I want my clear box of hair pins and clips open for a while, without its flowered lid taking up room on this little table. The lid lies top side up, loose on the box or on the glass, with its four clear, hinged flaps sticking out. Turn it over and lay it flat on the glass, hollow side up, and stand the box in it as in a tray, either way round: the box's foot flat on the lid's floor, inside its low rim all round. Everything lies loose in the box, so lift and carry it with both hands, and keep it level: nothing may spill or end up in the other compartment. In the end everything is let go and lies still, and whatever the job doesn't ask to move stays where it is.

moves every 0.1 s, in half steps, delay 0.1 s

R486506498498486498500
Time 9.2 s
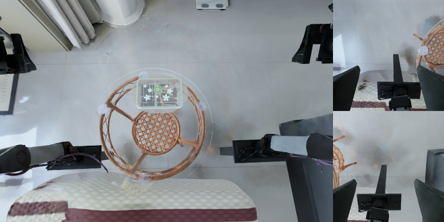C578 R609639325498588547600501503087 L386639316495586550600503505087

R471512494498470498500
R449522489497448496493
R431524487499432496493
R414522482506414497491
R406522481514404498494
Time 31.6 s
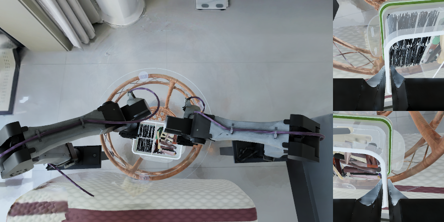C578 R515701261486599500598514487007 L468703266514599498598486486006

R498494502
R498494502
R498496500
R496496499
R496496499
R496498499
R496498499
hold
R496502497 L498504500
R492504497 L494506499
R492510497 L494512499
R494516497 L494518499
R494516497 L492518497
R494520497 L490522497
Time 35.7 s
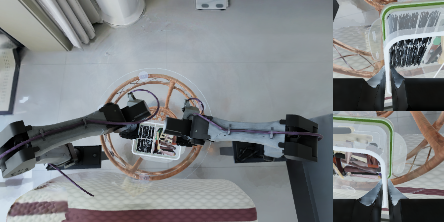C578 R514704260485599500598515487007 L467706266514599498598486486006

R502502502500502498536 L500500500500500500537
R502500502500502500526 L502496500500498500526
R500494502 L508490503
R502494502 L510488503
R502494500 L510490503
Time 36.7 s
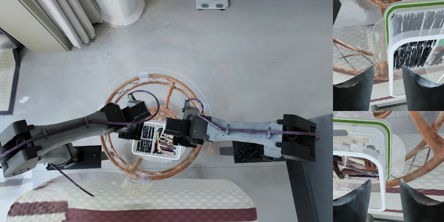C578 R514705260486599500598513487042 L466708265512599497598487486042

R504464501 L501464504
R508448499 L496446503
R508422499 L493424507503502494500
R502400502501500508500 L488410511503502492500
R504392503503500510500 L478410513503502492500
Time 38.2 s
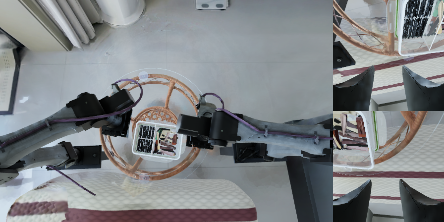C578 R525682258487599500598513487042 L458684267513599498598486487042

R496492503 L500494500
R500498502
R500500502
hold
hold
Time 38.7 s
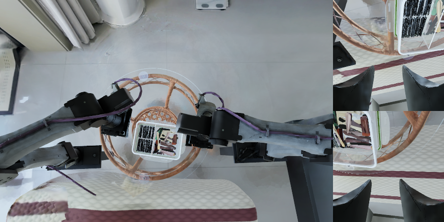C578 R524681259486599500598514487042 L458683267514599498598485486042

hold
hold
hold
hold
hold
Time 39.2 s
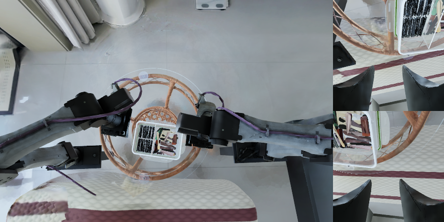C578 R524681259486599500598514487042 L458683267514599498598485486042

hold
hold
hold
hold
hold
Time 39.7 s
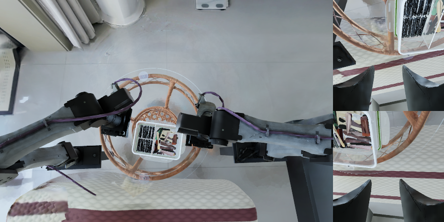C578 R524681259486599500598514487042 L458683267514599498598485486042

done
